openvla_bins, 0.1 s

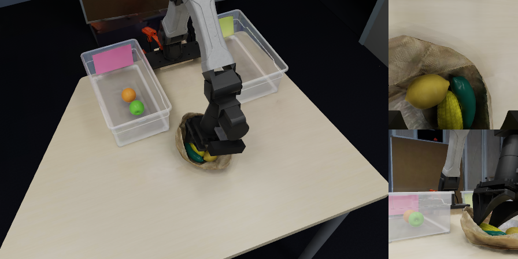R -2 24 1039, -31 68 66, -88 6 -47, 39. Camera 880, 0 -59 -81

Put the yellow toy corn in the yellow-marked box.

128 128 128 128 128 128 133
